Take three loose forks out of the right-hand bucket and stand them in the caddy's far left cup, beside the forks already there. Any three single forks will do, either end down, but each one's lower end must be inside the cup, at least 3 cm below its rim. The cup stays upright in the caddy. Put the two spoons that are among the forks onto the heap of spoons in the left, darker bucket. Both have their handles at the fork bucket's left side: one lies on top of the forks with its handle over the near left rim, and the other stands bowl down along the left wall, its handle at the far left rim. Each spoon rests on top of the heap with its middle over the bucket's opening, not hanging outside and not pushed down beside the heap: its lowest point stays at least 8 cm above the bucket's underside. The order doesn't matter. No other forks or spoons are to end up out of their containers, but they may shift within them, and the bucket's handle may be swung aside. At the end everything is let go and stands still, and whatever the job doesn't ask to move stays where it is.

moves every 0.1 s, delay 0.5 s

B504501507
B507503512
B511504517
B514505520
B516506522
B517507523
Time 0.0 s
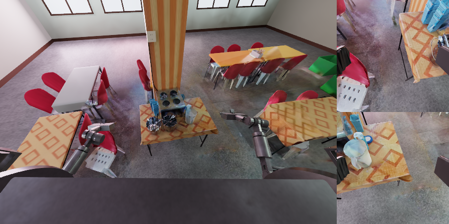C550 R630703417501567574600502496096e631665282 L365716401501567574600497502096e363668264 E500550

B517508523
B517508523
B517508524
B517508524
B517507524
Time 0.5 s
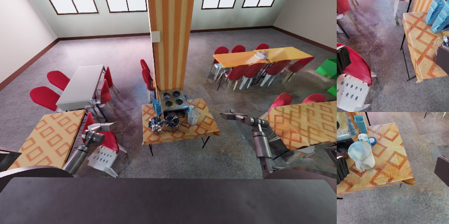C550 R628703419500567574600502497096e630665283 L363716401500567574600497503096e362668263 E500550

B517507524
B517507524
B517507524
B517508524
B517508524
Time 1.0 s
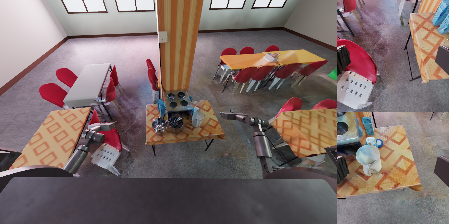C549 R629701417501567574600502496096e630663281 L365714402501567574600497502096e362666265 E500550

B517508524
B517507524
B517507523
B517507524
B517507524
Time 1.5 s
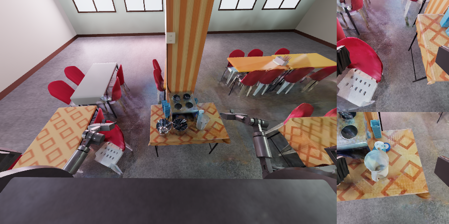C550 R631704415501567574600502496096e632666279 L366716401501567574600497502096e364669263 E500550

B517507524
B517508524
B517508524
B517508524
B517507524
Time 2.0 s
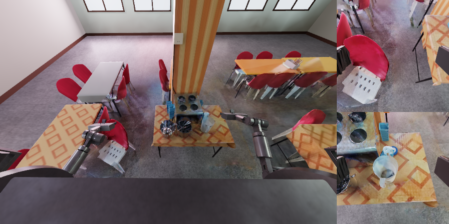C551 R633704409500567574600502498096e636666273 L369717389500567574600497504096e368669252 E500550

B517507523
B517507524
B517507523
B517507524
B517507524
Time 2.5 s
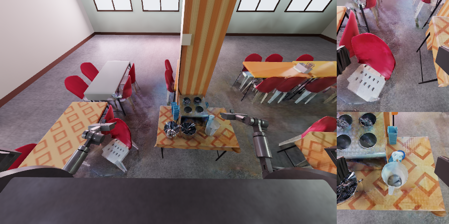C550 R631705417501567574600502497096e633667280 L367717401501567574600497502096e365670263 E500550

B517507524
B517507524
B517507524
B518507523
B518507524
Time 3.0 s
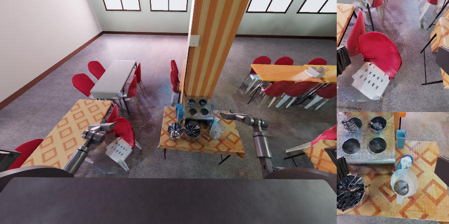C550 R630702413501567574600502496096e631664277 L366715399501567574600497501096e363667262 E500550

B518507524
B517507523
B517507524
B517507524
B517507524
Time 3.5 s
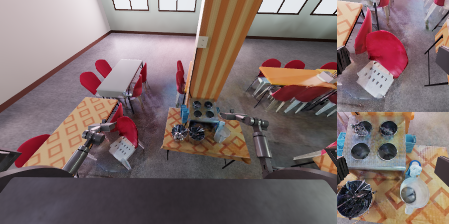C550 R627704417500567574600502498096e631666281 L363717397500567574600497504096e363669260 E500550

B518507524
B518507524
B518507523
B518507524
B517507524
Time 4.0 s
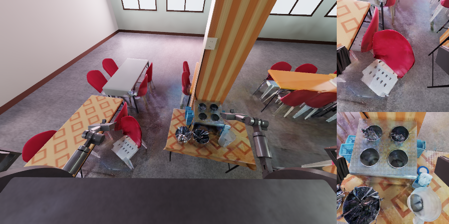C551 R631706416500567574600502498096e634668280 L366719396500567574600497504096e366671259 E500550

B517506524
B517506524
B517506524
B518507524
B518507524
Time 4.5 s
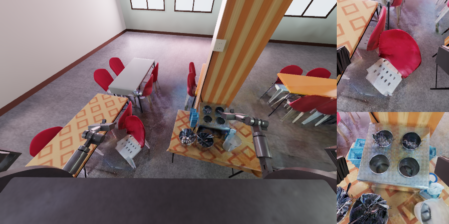C551 R632707410500567574600502497096e634669274 L367720393500567574600497503096e366672255 E500550

B518507524
B518507523
B517506523
B517506523
B517506524
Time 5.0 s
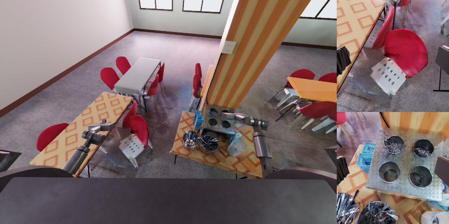C551 R630709413500567574600502498096e633671277 L366722393500567574600497503096e365674256 E500550

B517506524
B518507524
B518507524
B518507524
B518506524
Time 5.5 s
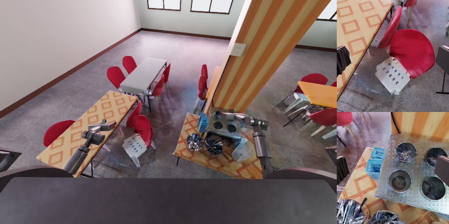C551 R629706413500567574600502498096e632668276 L365719394500567574600497503096e364671256 E500550

B518506524
B518506524
B518506524
B518506524
B517506524
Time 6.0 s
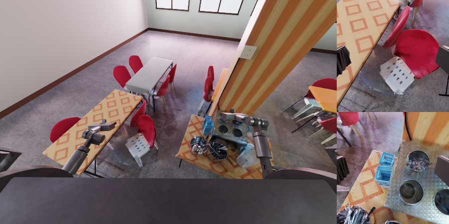C551 R628705418500567574600502498096e631666282 L364717398500567574600497504096e364669260 E500550

B517506523
B517506523
B518506523
B518506524
B518506524
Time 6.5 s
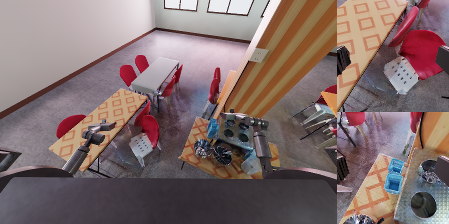C550 R631703412501567574600502497096e633665276 L366716395500567574600497502096e365668258 E500550

B518506524
B518506524
B518506524
B518506524
B518506524
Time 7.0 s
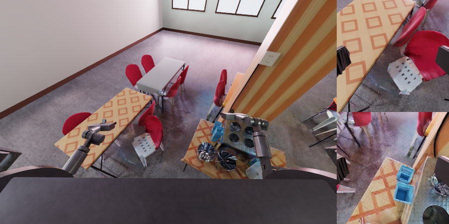C550 R634704415500567574600502498096e637666279 L370717395500567574600497504096e370669258 E500550

B517506524
B517506524
B514505518
B510503512
B507502507
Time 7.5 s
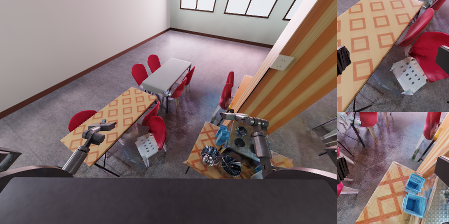C550 R629705414501567574600502496096e630667278 L364718398501567574600497502096e362670261 E500550

hold
hold
hold
hold
hold
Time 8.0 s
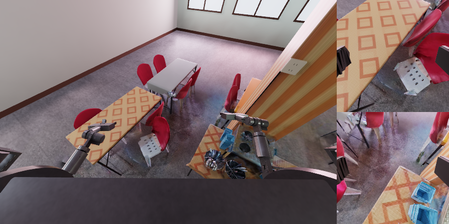C550 R634703416501567574600502497096e636665280 L369715400500567574600497502096e368668262 E500550

R500506500e500506500 L500506500e500506500
R500513500e500513500 L500513500e500514500
R500518500e500516500 L500518500e500516500
R500517500e500516500 L500517500e500516500
R500518500e500518500 L500518500e500518500
R500518500e500518500 L500518500e500518500
R500518500e500518500 L500518500e500518500
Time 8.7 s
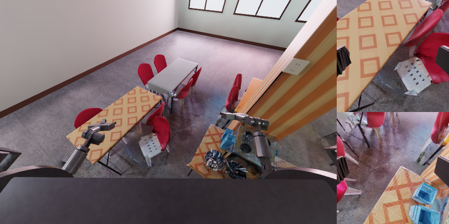C550 R635704416501567574600502496096e636666279 L370717400501567574600497502096e368669262 E500550

R500517500e500518500 L500517500e500518500
R500517500e500518500 L500517500e500518500
R500518500e500517500 L500518500e500517500
R500518500e500517500 L500518500e500517500
R500518500e500518500 L500518500e500518500
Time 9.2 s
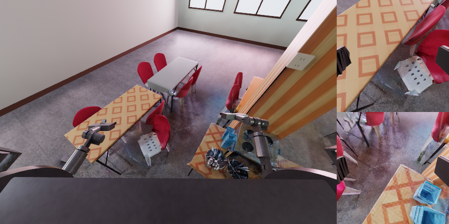C550 R630705414500567574600502497096e633666277 L366717395500567574600497503096e364669258 E500550

R500518500e500518500 L500518500e500518500
R500518500e500518500 L500518500e500518500
R500517500e500518500 L500517500e500518500
R500517500e500518500 L500517500e500518500
R500518500e500517500 L500518500e500517500
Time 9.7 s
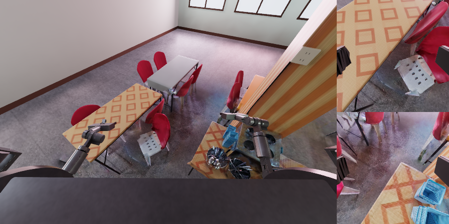C550 R637704415501567574600502496096e638666279 L372717399501567574600497502096e370669262 E500550

R500512500e500511500 L500512500e500511500
R500506500e500506500 L500506500e500506500
R500503500e500504500 L500503500e500504500
R500503500e500505501 L500503500e500505500
R500503500e500506501 L500503500e500506500
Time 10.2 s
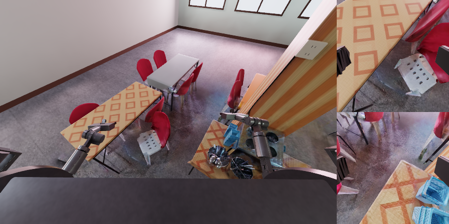C550 R636704411501567574600502497096e638665274 L371717394500567574600497503096e370668256 E500550

R500503500e500504500 L500503500e500504500
R500503500e500503500 L500503500e500503500
R500503500e500504500 L500503500e500504500
R500503500e500505501 L500503500e500505500
R500503500e500506501 L500503500e499506500
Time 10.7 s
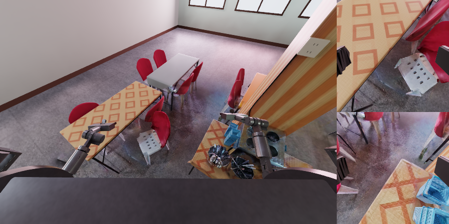C551 R631708414500567574600502497096e634670277 L367721396500567574600497503096e365673259 E500550

R500503500e500505500 L500503500e500505500
R500503500e500504500 L500503500e500504500
R500503500e500505500 L500503500e500505500
R500503500e500506501 L500503500e499506500
R500503500e500504500 L500503500e500504500
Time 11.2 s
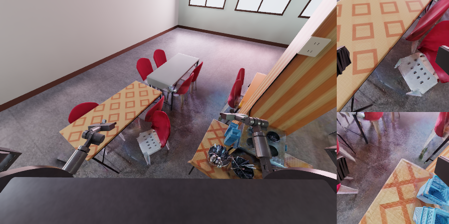C551 R631708414500567574600502497096e633670277 L367721396500567574600497503096e366673259 E500550

R500503500e500503500 L500503500e500503500
R500502500e501503500 L500502500e500503500
Re501503501 Le500503500
Re500503501 Le499503500
Re500503501 Le499503500
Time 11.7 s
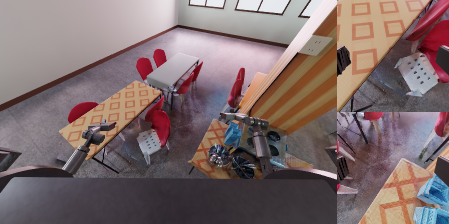C550 R632704416501567574600502497096e634666280 L367717399500567574600497503096e366669262 E500550

Re500503501 Le500503500
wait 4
R503501496499499503500
R505500493499499507500
R512499485498497515500
R517500476497495522500
R525500471496495525500
R527499467495495529500
R528498465494495531500
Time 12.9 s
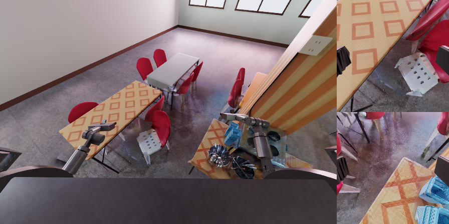C550 R633704415496568574600508498096e639665278 L367717399500567574600497503096e366669262 E500550

R527498465494495530500
R529497458490502528500
R530497451485507525500
R524499452480514513500
R519499456476519501500
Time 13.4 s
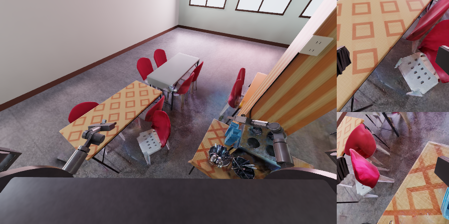C550 R643703398453560565581558505096e656662270 L368717399500567574600497502096e366669262 E500550

R511499460477519493500
R507501467477518488500
R503499472478517485500
R503498476479517484500
R502497478480517483500
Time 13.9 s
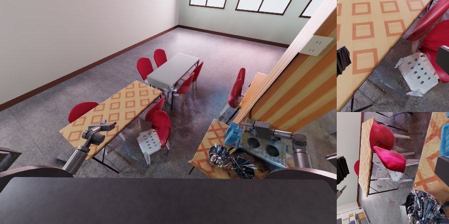C550 R656701374446561558555578470096e666658259 L367717399500567574600497502096e366669262 E500550

R502496479480516482500
R501496481480516483500
R501495481480517483500
R500495483481516484500
R499496484482515485500
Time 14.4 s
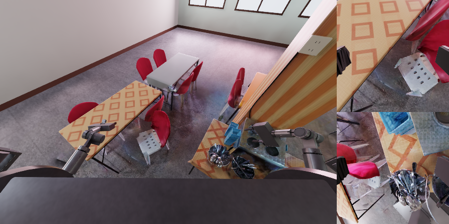C550 R658701358485592536552538423096e671656256 L367717399500567574600497502096e366669262 E500550

R498496491488510490500
R498498495493506495500
R500499498497503497500
hold
hold
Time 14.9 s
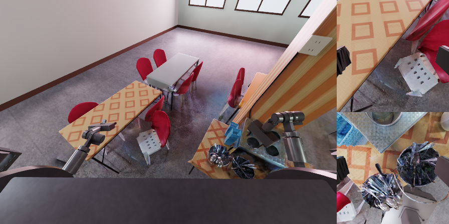C550 R660700345522597496528490405096e667657276 L367717399500567574600497502096e366669262 E500550

hold
hold
R500506497499501503493
R500510495498501506493
R500521489495501512476
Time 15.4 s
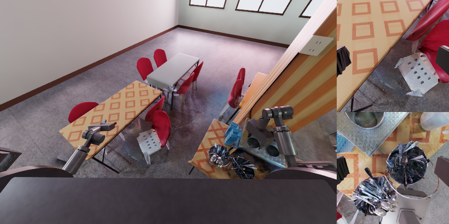C550 R659699344527596488522482404096e663657283 L367717399500567574600497502096e366669262 E500550

R501530484493501517477
R501542477491502522460
R500551473489504526466
R498552472490504525489
R496552471491503523500
R493549475493503517500
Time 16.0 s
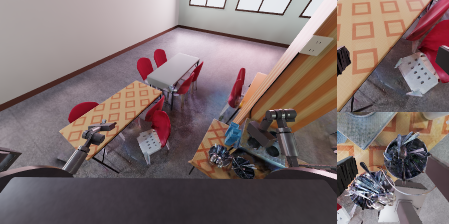C550 R659708340509598482524480405070e664658279 L367717399500567574600497502096e366669262 E500550

R491543481496502511500
R489539485498501505500
R487537487
R490525491
R494516494
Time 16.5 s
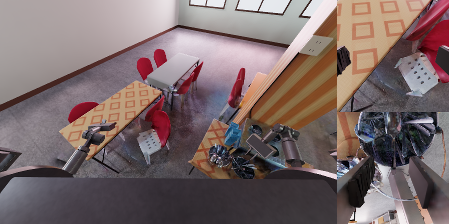C550 R658736326466588467529476407037e664658274 L368717399500567574600497502096e366669262 E500550

R497508497
R499501499
hold
hold
R498505498500500501493
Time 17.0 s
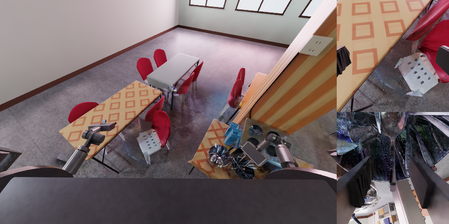C550 R653752320462586466529476407037e661660274 L367717399500567574600497502096e366669262 E500550

R495510495500500501493
R492514493500500501486
R491518491499499502486
R493515493499499501492
R494511496
R495509496
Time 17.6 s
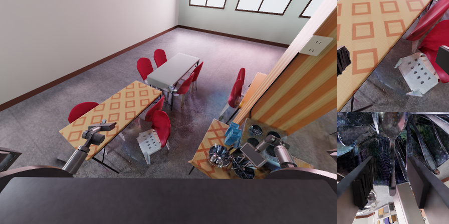C550 R651754319461586466529476407032e660660274 L367717399500567574600497502096e366669262 E500550

R496508496
R498505498500500500493
R499501499500500500493
R500500500500500500492
R500501500500500500492
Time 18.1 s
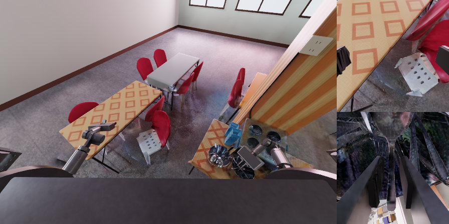C550 R648761315461585465530475408017e658661274 L367717399500567574600497502096e366669262 E500550

R500501500500500500495
R500500500500500500495
R500500500500500500495
R498496499501500499494
R496491498501500497494
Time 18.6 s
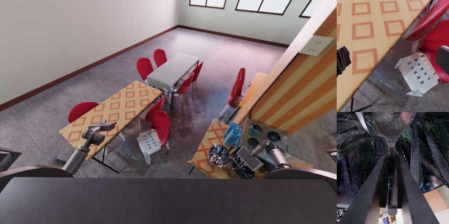C550 R647762315461585465530475408007e657661273 L367717399500567574600497502096e366669262 E500550

R495488497501500495494
R495485497501500494494
R495481497502500491494
R496477497503500488494
R502476496503500485494
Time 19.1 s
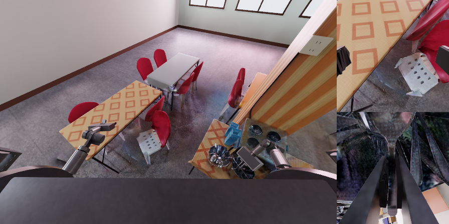C550 R646760315462586466529476407007e656662270 L367717399500567574600497502096e366669262 E500550

R509474498504499482494
R517476498504499483494
R524476498504499484494
R528479497503500490494
R531481496502500495494
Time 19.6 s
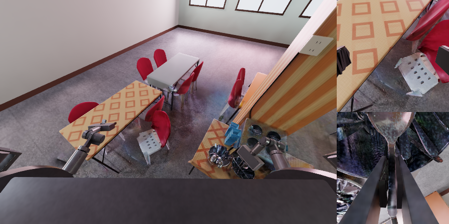C550 R645749314481593470523474406007e655663259 L367717399500567574600497502096e366669262 E500550

R520483497
R506485499
R502492500
hold
hold
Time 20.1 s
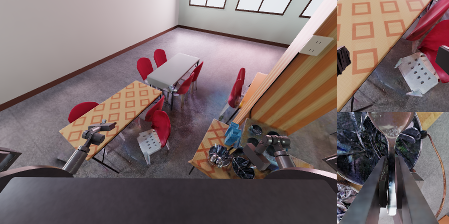C550 R658736312504597475518475405007e658662252 L367717399500567574600497502096e366669262 E500550

hold
R500497503500497501494
R500493506501495503494
R498486513503489506494
R496480518504483509494
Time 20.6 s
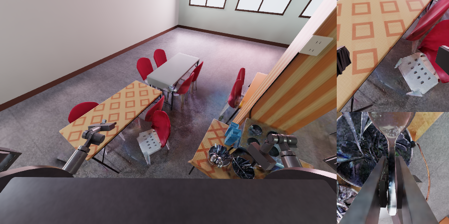C550 R660732312504597475518475405007e662661252 L367717399500567574600497502096e366669262 E500550

R478486526506481507494
R461494532508480503494
R453504529508481501494
R451510527507483499494
R458515520506485499494
R465519514506487500494
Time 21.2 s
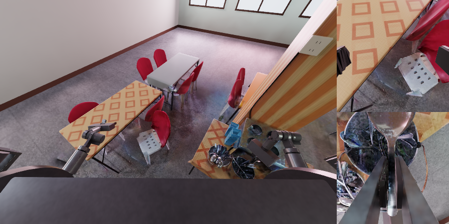C550 R656725320499598482543484411007e663660255 L368717400500567574600497502096e366669262 E500550

R470524509506487499494
R474527506505487499494
R478527503504488500494
R481526502504489500494
R487520501503492499494
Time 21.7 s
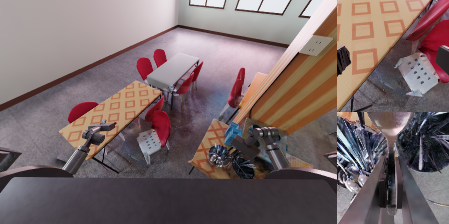C550 R632731334503600496569495428007e654664260 L367717399500567574600497503096e366669262 E500550

R491514500502495500494
R494514500
R496515500500498500494
R498513500
R500512500
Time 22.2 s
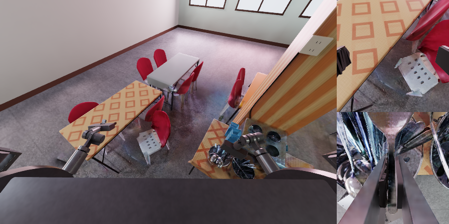C550 R622745336504600505582500443007e649666258 L367717399500567574600497502096e366669262 E500550

R500506500
hold
hold
hold
hold
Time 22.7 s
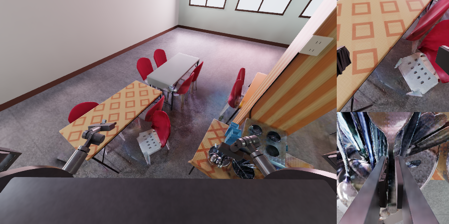C550 R620752336504600506584500446007e647666258 L367717399500567574600497502096e366669262 E500550

R500500500500500500520
R500500500500500500520
R500501500500500500507
hold
hold
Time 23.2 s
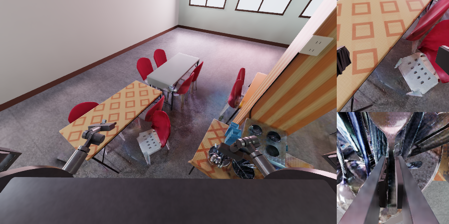C550 R620752336504600506584500446007e647666258 L367717399500567574600497502096e366669262 E500550

hold
hold
hold
hold
hold
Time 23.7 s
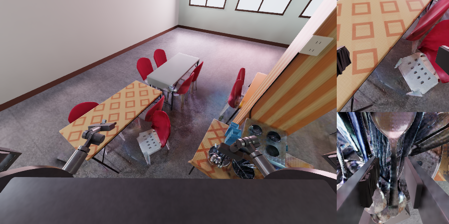C550 R620752336504600506584500446027e647666258 L367717399500567574600497502096e366669262 E500550

R499494499
R499487499
R500478499
R499470498
R498467498
R497465497
R505464494500502502500
R513462490499503504500
R532495491497504507500
R549527494496505510500
